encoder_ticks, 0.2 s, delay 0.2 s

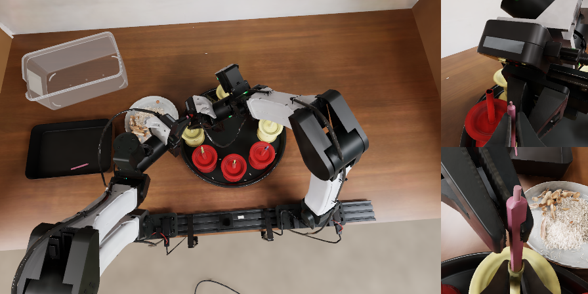R joints 31 112 63 -9 -57 -52, 283 86 110, -18 88 -44, 98 19 -2, 9. L joints -12 67 7 49 35 6, 275 97 165, 68 -72 -15, -72 -69 0, 3. Camera -8 11 812, 29 -1 -96, -7 -100 -1
2402,3320,2769,1945,1396,1462,9,1911,2805,2127,2605,2447,2120,3

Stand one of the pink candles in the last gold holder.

2402,3320,2769,1945,1392,1462,5,1976,2640,2178,2316,2504,2173,18
